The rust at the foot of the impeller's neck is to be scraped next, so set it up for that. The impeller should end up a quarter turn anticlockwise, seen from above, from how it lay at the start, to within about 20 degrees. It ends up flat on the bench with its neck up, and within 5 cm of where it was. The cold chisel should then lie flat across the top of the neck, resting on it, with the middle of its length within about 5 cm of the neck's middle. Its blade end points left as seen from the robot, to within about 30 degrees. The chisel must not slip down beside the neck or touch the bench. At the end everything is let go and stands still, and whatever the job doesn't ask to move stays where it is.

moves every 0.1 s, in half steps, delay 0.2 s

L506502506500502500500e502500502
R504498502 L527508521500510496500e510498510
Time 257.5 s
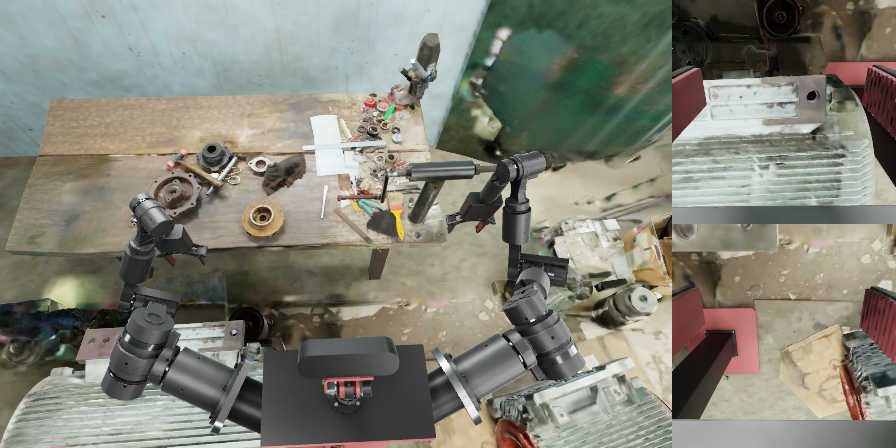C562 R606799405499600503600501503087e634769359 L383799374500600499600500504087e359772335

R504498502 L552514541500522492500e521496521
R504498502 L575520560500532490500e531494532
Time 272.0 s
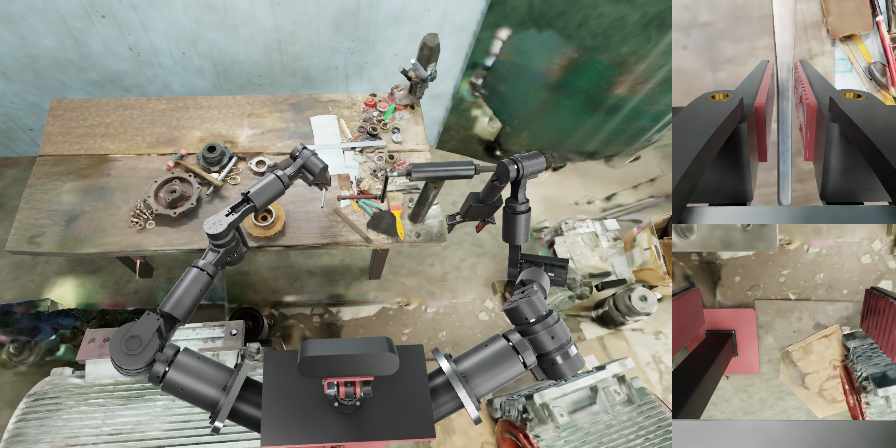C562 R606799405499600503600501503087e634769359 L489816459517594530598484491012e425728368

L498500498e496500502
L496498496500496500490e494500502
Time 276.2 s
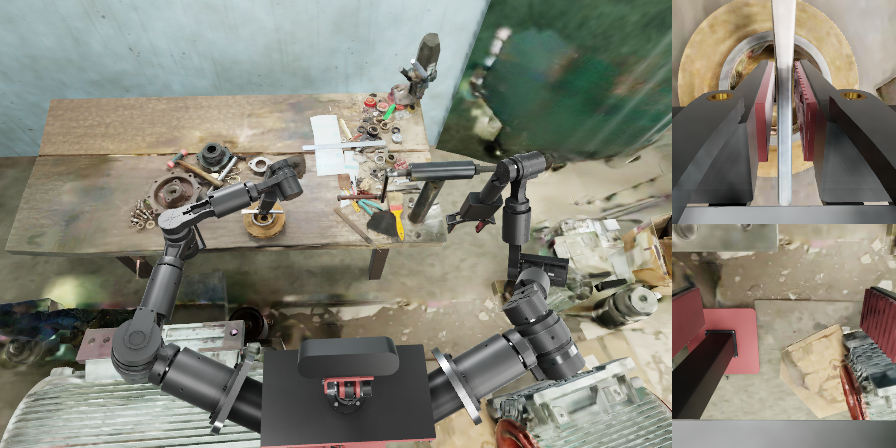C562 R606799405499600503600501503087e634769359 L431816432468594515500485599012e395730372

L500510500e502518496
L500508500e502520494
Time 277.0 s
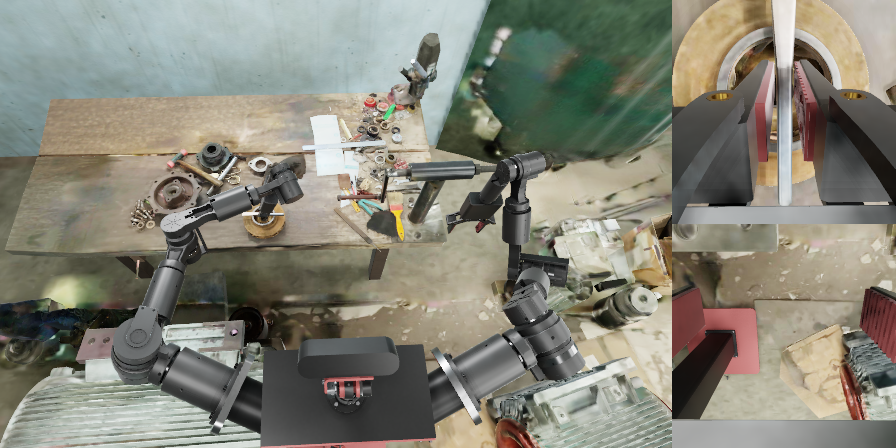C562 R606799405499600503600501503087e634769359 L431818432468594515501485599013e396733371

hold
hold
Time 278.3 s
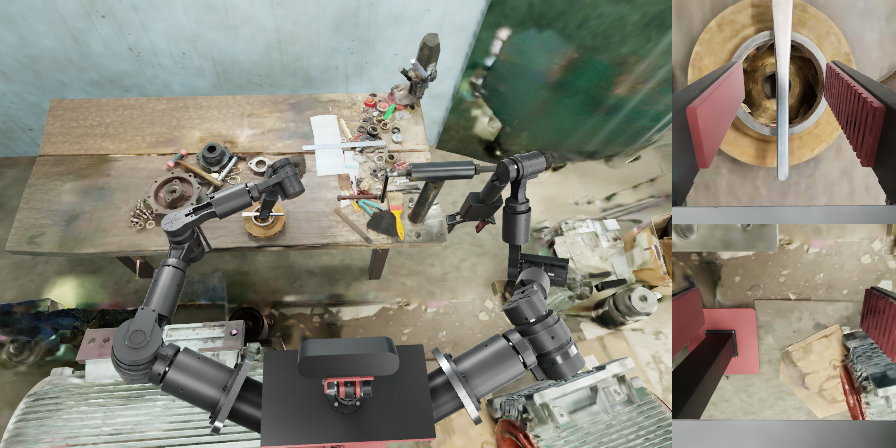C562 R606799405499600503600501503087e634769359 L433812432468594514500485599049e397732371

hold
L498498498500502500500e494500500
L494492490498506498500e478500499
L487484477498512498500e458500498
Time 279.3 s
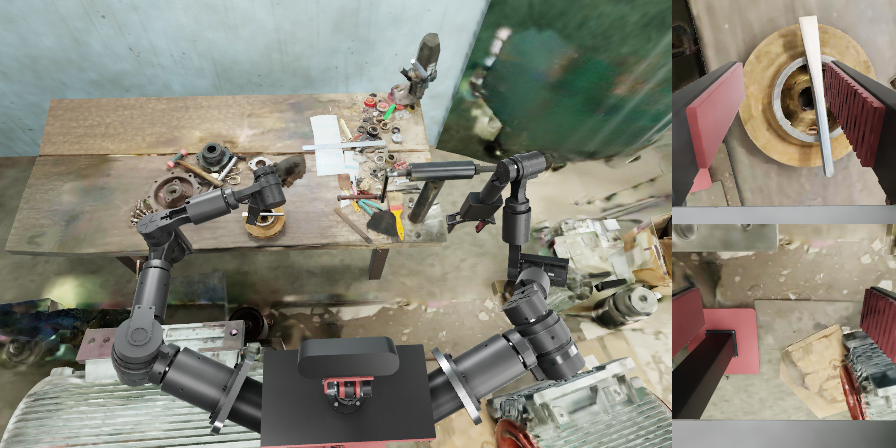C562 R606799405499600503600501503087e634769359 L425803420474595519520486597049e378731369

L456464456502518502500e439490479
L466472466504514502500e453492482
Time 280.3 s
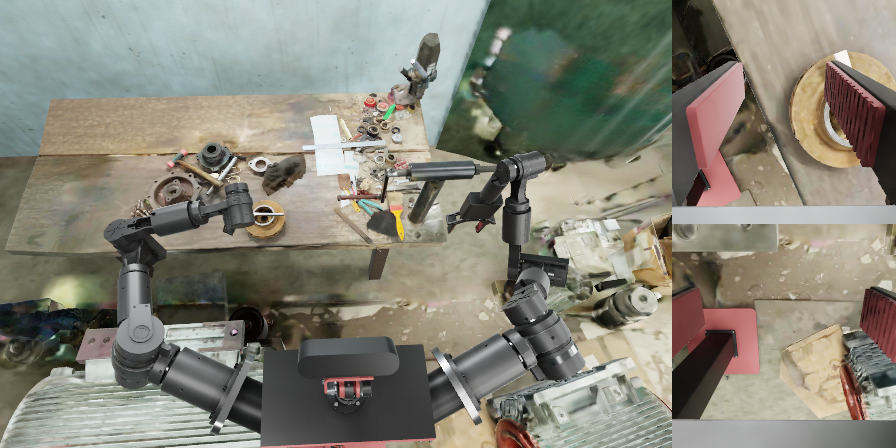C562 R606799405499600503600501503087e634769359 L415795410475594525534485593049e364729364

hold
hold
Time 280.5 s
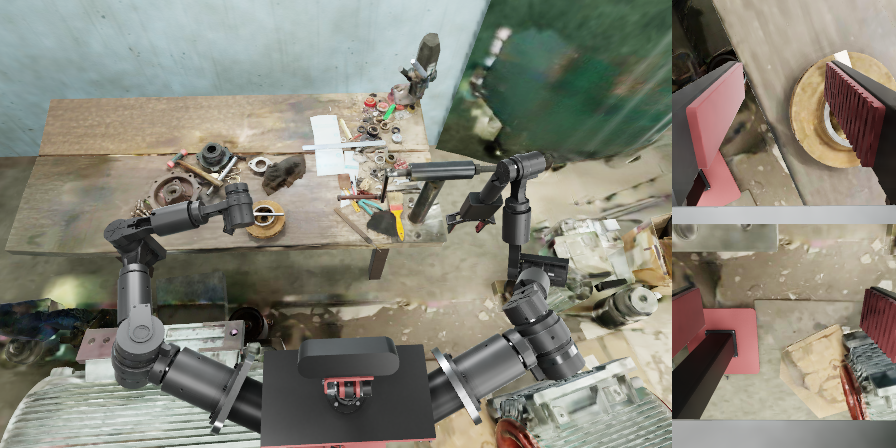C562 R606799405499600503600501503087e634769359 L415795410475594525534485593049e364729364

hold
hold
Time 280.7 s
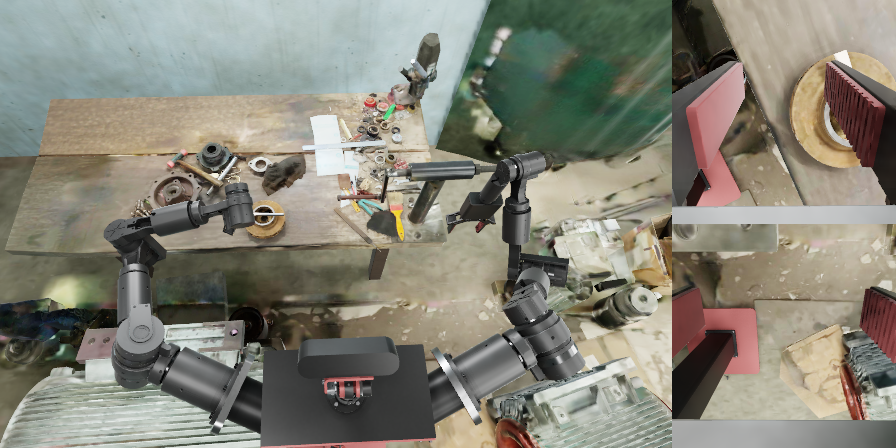C562 R606799405499600503600501503087e634769359 L415795410475594525534485593049e364729364

hold
hold
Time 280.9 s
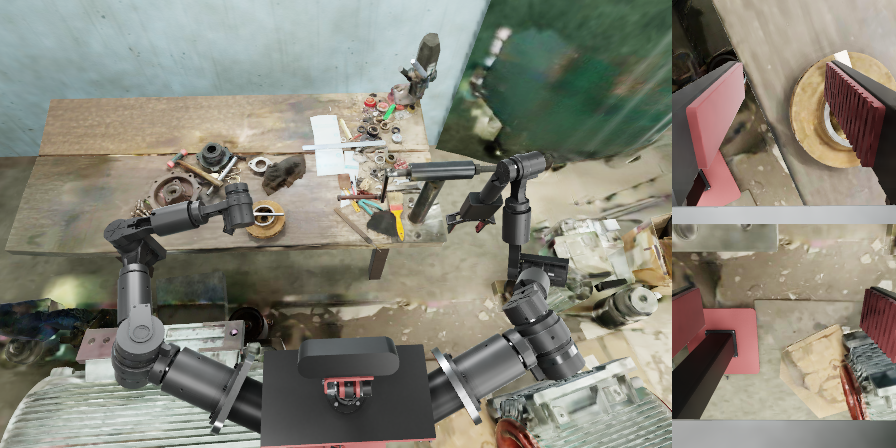C562 R606799405499600503600501503087e634769359 L415795410475594525534485593049e364729364

hold
hold
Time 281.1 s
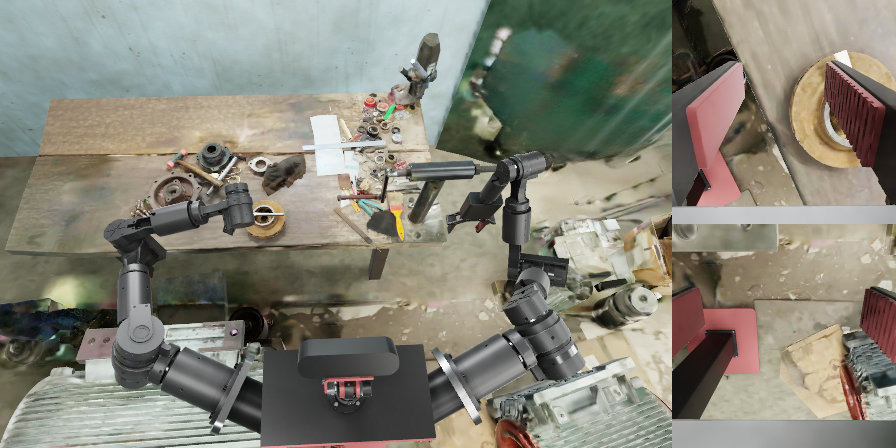C562 R606799405499600503600501503087e634769359 L415795410475594525534485593049e364729364

done
